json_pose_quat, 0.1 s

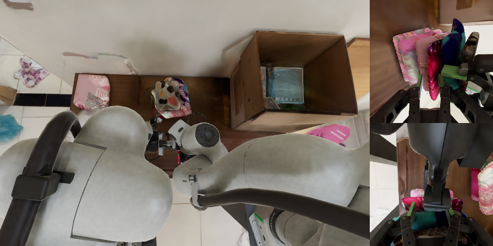R 312 43 171, 0 20 -98, 100 -2 0, 66. L 315 53 140, -13 -81 -57, -8 -57 82, 38. Camera 241 63 1016, 21 -6 -98, -8 -100 4
{"right": {"position": [0.312, 0.043, 0.171], "rotation": [0.072, -0.711, -0.696, -0.072], "gripper": 0.066}, "left": {"position": [0.315, 0.053, 0.140], "rotation": [0.461, 0.884, -0.066, -0.037], "gripper": 0.038}}

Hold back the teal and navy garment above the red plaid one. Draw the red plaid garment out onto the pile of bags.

{"right": {"position": [0.314, 0.043, 0.164], "rotation": [0.076, -0.711, -0.696, -0.071]}, "left": {"position": [0.316, 0.055, 0.143], "rotation": [0.461, 0.884, -0.064, -0.035]}}
